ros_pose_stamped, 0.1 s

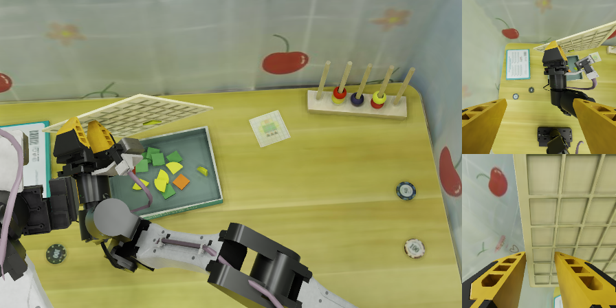R 400 260 245, 97 7 25, 25 -53 -81, 39. L 243 314 356, 57 0 -82, 1 -100 0, 94. Camera -55 58 1110, 40 -4 -92, -10 -99 0
right_pose: {position: {x: 0.4000, y: 0.2599, z: 0.2451}, orientation: {x: -0.547, y: 0.273, z: -0.681, w: 0.403}}
right_gripper: {position: 0.0388}
left_pose: {position: {x: 0.2429, y: 0.3145, z: 0.3556}, orientation: {x: 0.954, y: 0.005, z: 0.301, w: 0.000}}
left_gripper: {position: 0.0940}

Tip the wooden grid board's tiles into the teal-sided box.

right_pose: {position: {x: 0.3934, y: 0.2453, z: 0.2558}, orientation: {x: -0.518, y: 0.320, z: -0.624, w: 0.490}}
right_gripper: {position: 0.0000}
